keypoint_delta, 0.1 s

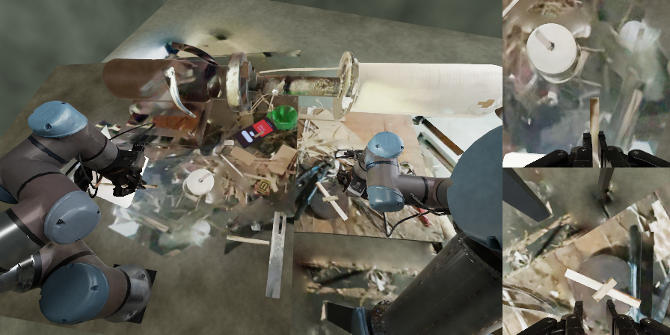R 304 815 322, 0 100 0, -81 0 59, 28. L -382 606 277, 1 100 1, -8 1 -100, 9. Camera 1053, -7 88 47, 100 8 0

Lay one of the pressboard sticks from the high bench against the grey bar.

R520612532485500487516500515 L603517441497499507497500489
